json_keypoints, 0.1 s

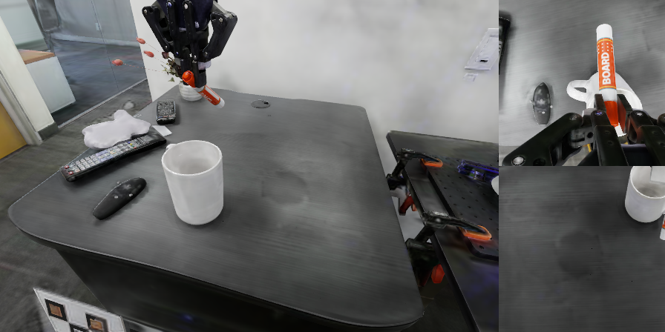R 644 105 219, 1 0 -100, -97 24 -1, 17. Camera 491 445 342, 15 -77 -62, -98 -21 3
{"arm": {"points": [643.1, 105.6, 339.0, 661.9, 100.5, 219.2, 625.6, 109.5, 218.9]}}

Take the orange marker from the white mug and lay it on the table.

{"arm": {"points": [648.5, 81.6, 326.4, 652.7, 66.0, 207.0, 633.2, 71.4, 207.3]}}
